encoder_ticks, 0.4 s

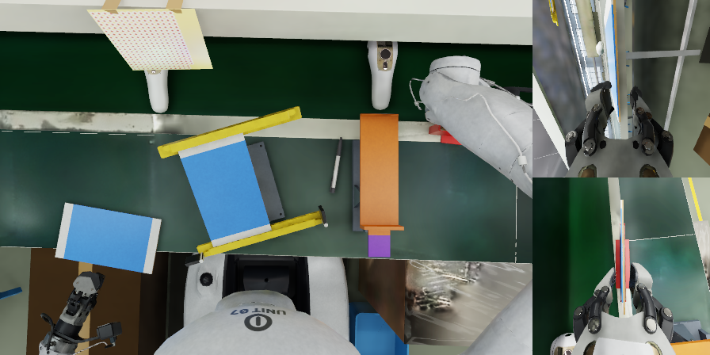R joints 30 -62 -70 -79 166 36 -71, 437 -500 175, -9 -76 -64, -99 11 0, 24. L joints 135 -62 -100 -59 124 57 64, 67 428 5, 89 -39 -25, -25 4 -97, 30. Camera 298 -12 962, 3 1 -100, 0 -100 -1
2390,1341,1248,1153,3932,2461,1235,24,3580,1343,912,1376,3457,2699,2772,30

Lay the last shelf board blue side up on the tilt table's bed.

2390,1341,1248,1153,3932,2461,1235,25,3578,1341,913,1319,3527,2666,2686,30
